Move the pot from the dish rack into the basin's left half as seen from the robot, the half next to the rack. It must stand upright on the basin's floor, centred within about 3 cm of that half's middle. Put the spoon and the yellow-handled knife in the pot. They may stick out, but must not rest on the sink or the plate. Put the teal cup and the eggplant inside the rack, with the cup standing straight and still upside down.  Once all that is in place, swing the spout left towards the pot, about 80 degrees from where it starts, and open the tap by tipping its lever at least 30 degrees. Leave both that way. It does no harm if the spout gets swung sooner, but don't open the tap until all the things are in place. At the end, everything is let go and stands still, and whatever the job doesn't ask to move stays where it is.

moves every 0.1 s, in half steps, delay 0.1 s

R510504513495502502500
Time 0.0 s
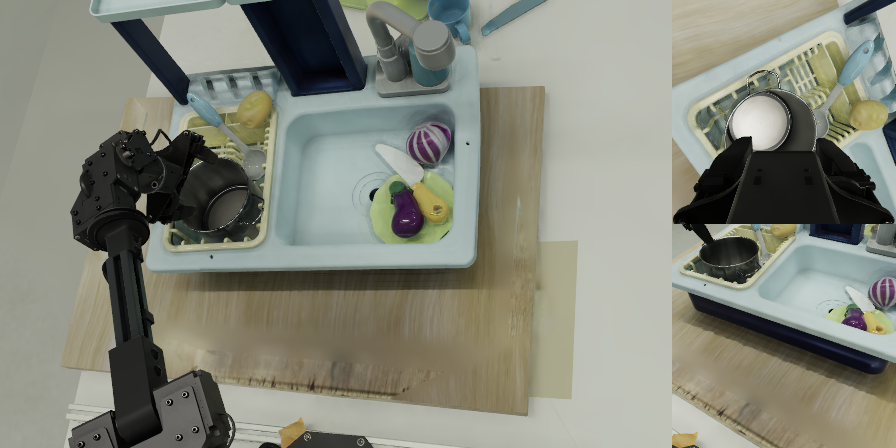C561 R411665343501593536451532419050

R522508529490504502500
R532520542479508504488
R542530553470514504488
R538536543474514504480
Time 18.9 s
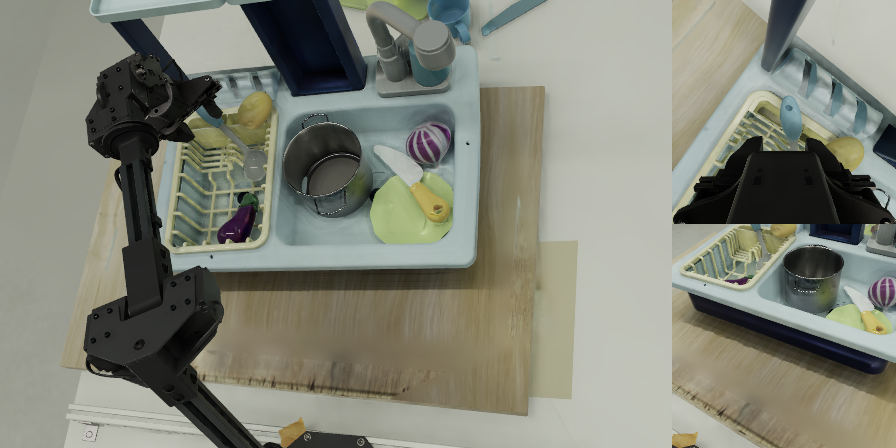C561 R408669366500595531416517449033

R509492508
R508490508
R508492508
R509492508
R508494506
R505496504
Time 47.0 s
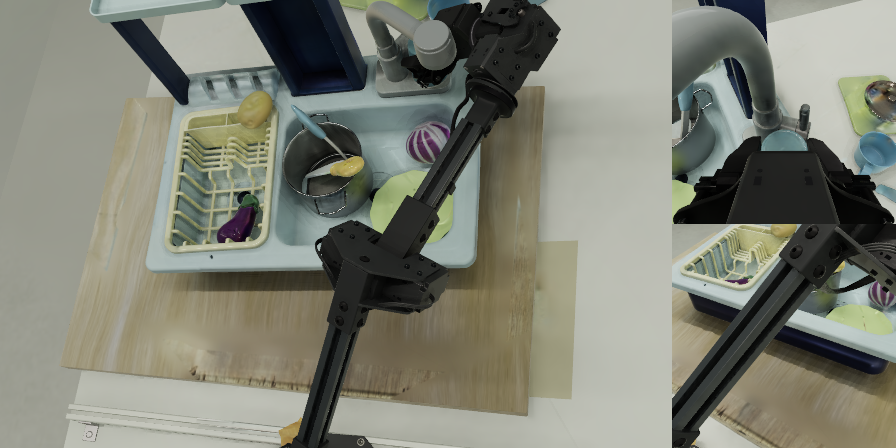C561 R476667375431559542449502414036

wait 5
R517498492499500502490
R533496484497502503490
R545500476497502501490
R556498468
R568502449
R582504433496504500490
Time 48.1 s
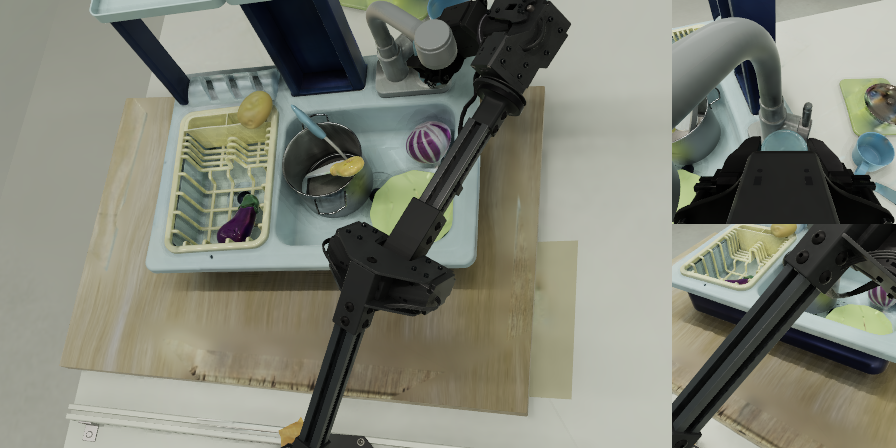C561 R481665372431559541451503413036

R569498421496506498490
R552496416498508499490
R504480410497508501490
R469470412498506499490
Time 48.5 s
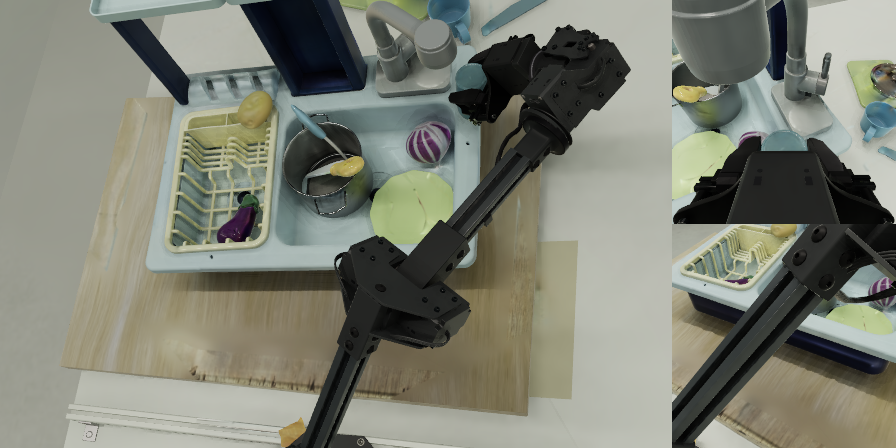C561 R488665357430558542450502414036

R429464419499498497490
R402462429501494498490
R393464440500494500490
R390466447502494501490
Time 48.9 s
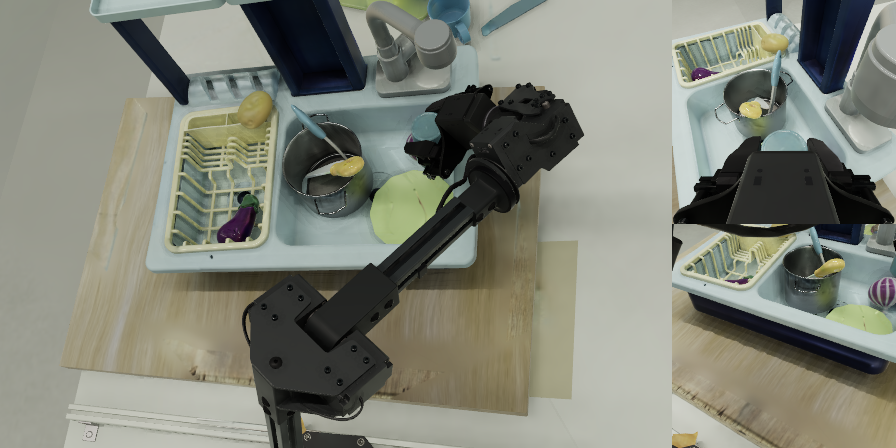C561 R469659341430559540451501413036

R383472458502494501490
R379480462
R379488478499494502490
R375496487497492501490
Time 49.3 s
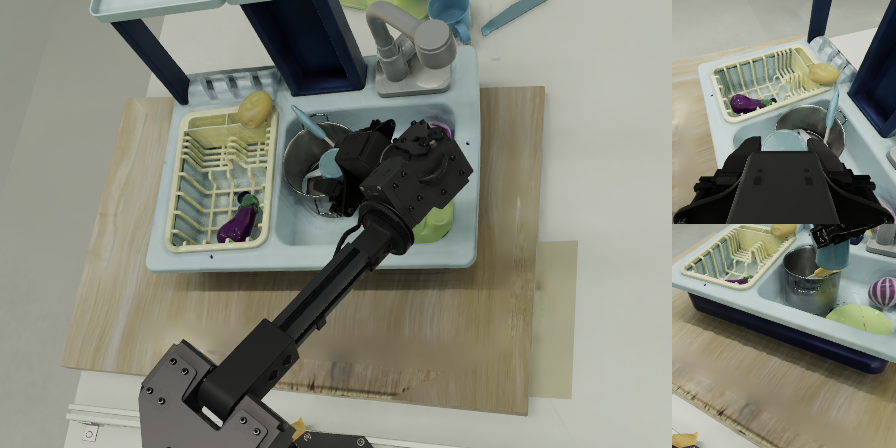C561 R446656336429559537455503411036

R378510505497492501490
R375518517499490502490
R386532535497492503490
R395542546497490503490
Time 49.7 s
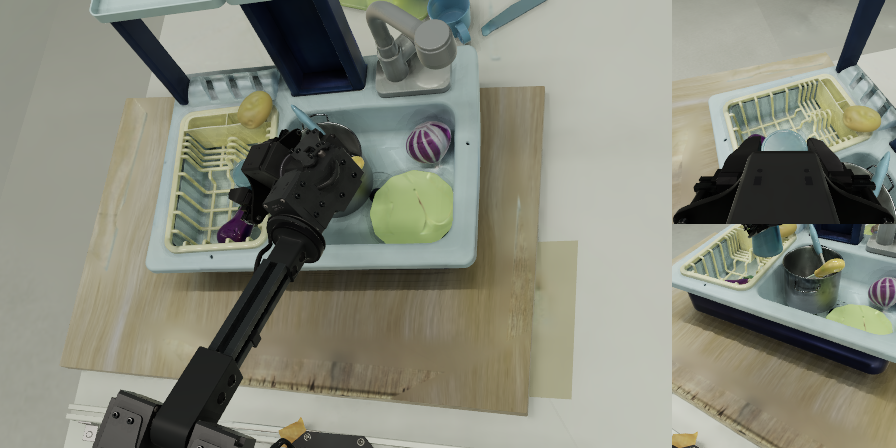C561 R423660341428559536459506409036

R416554533495492502490
R433570519490494502490
R456552511493496501490
R473540508
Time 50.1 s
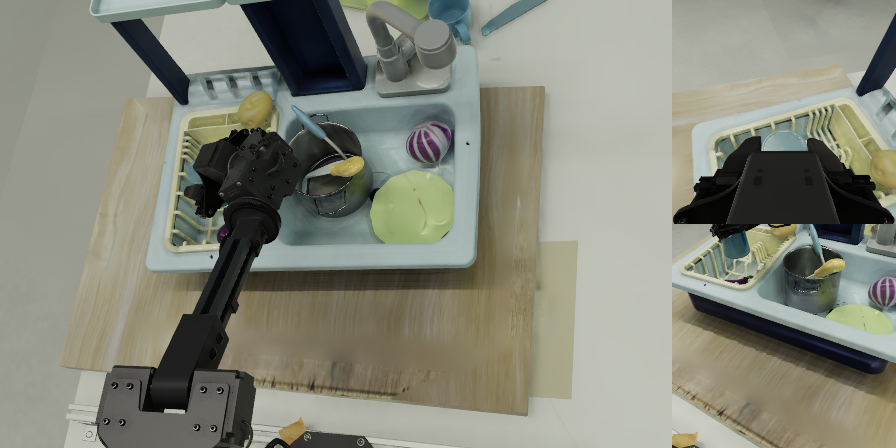C561 R412668345426559532462503407036

R488524503
R499514502
R504508502
R504506500
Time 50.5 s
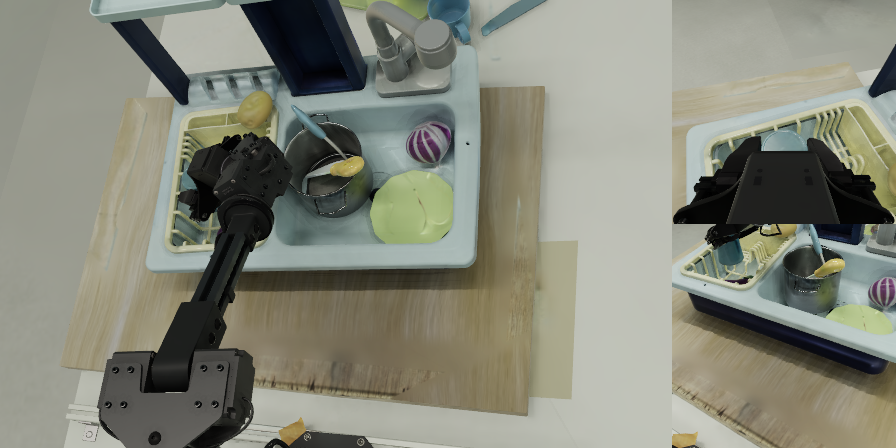C561 R410670346426559531463503407036

R504506502
R504506502
R504506502
R504504502
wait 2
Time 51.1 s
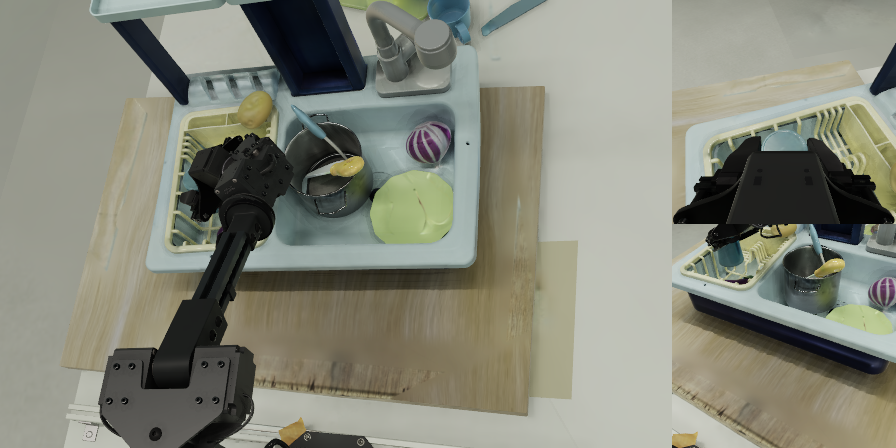C561 R410671346426559532462502408036

hold
R490508502499504502490
R482516505499506502490
R483530504497504501490
R478538499497502503490
R485538500
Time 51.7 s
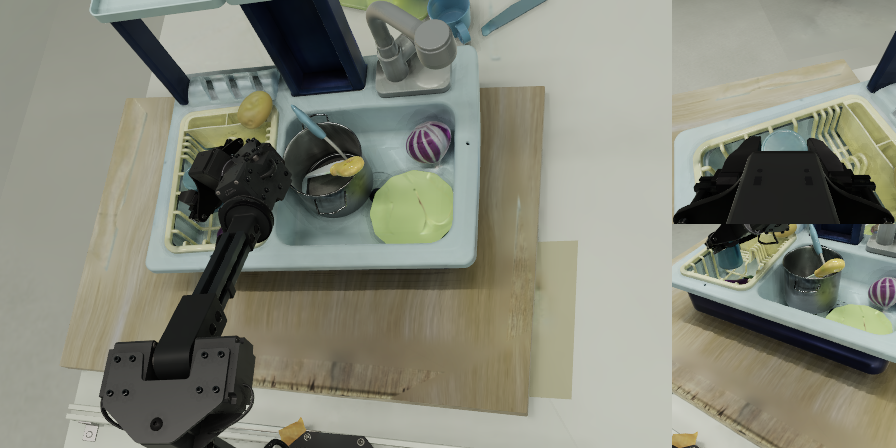C561 R407676347426557535458500409036

R488536497496502500490
R493532497
R495526498
R496520498
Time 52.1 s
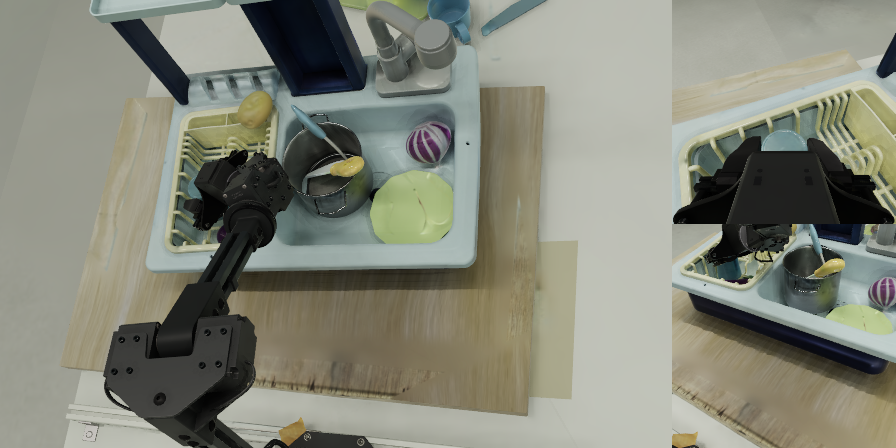C561 R407681347426557535457499410036

R496516498
R495510496
R497506497
R496502498501498498514
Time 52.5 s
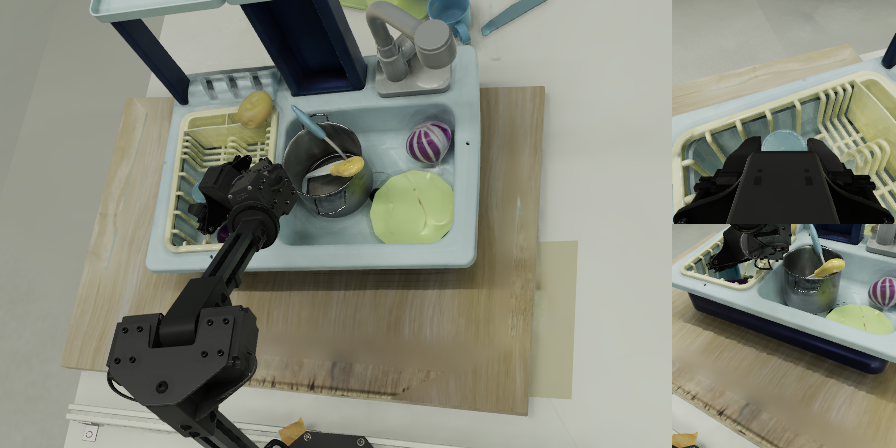C561 R407683347426558535457499410036

R496502498501498498512
R496500498500498500510
hold
hold
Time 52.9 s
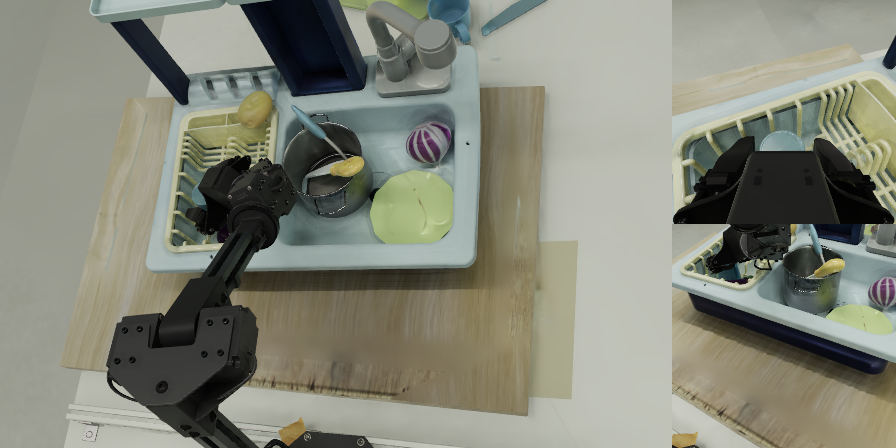C561 R406683347426558534457499410047

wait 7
R516484494
R532470488
R547444488502502501500
R558416493505506502500
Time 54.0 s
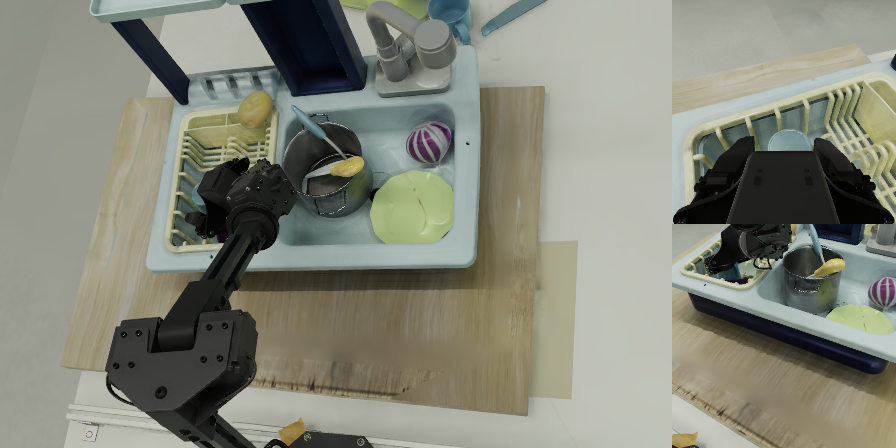C561 R409680345425558531460498408047

R576400501511508496488
R588396504511508490488
R604398521516512483473
R613406532520514478478
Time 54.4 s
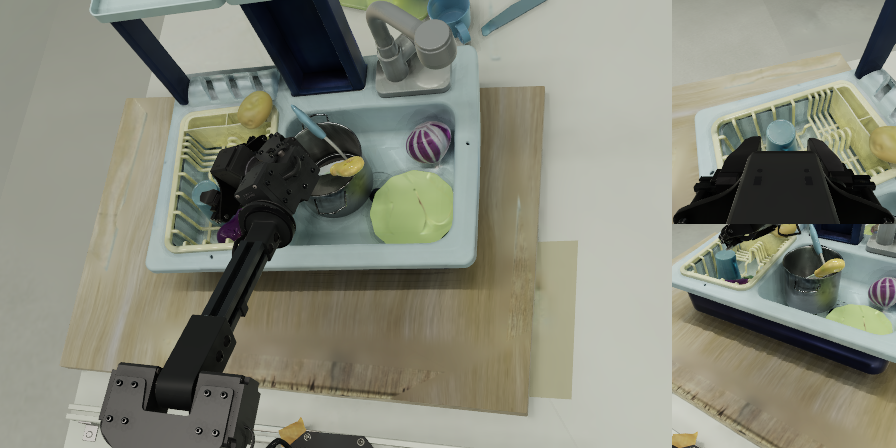C561 R425661346431562537458508410022

R615420533519514478473
R618428530515514476483
R620428520515512476495
R621424513518510475500
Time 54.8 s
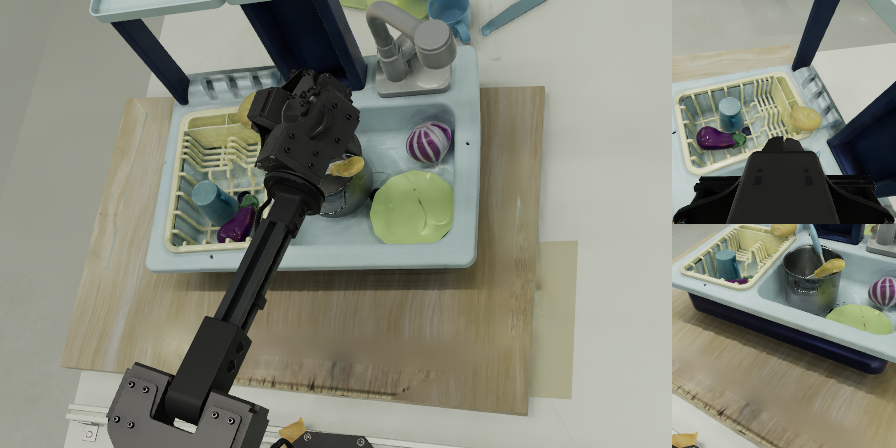C561 R446645351444567549456527414000

R623426508517512477500
R625428504517514477500
R627434505517512477500
R631440505515512476500
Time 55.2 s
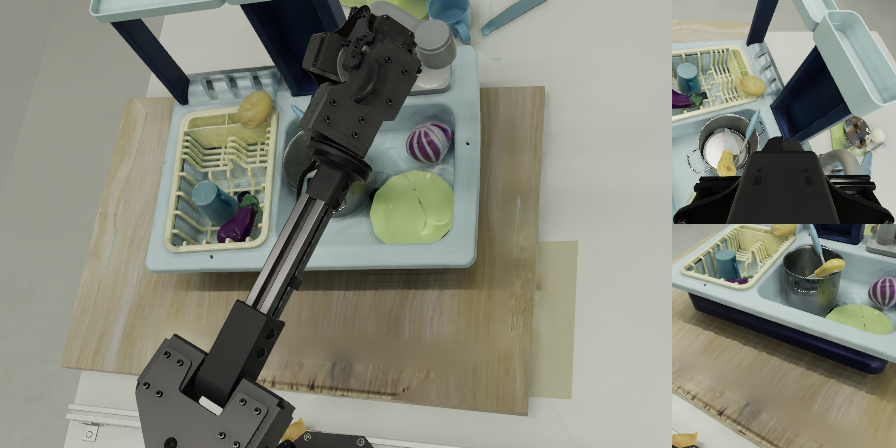C561 R464632353456568559457542420000

R632462512515512476500
R632484518514512478500
R616518529509512484500
R606546538507510490500
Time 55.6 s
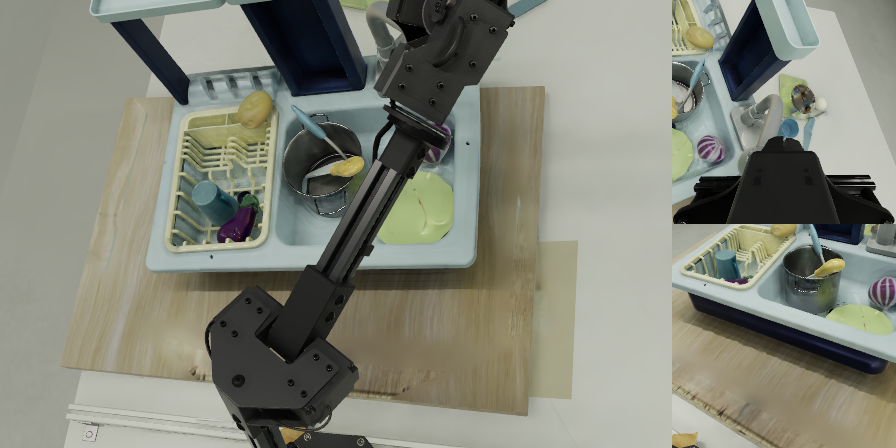C561 R489629359471566569460557428000

R558570543502504496500
R517584547496502500500
R491550531498500499500
R478520516
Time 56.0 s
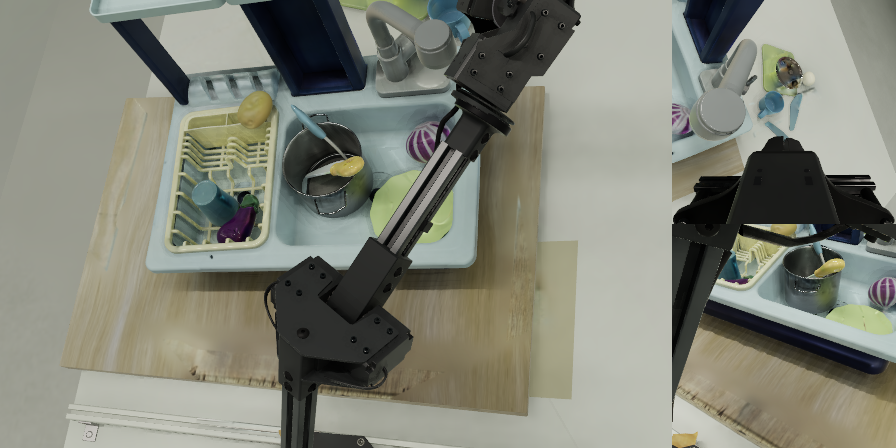C561 R495639365474566570459558430000

R480504506
R491498500
R501492498
R501492498
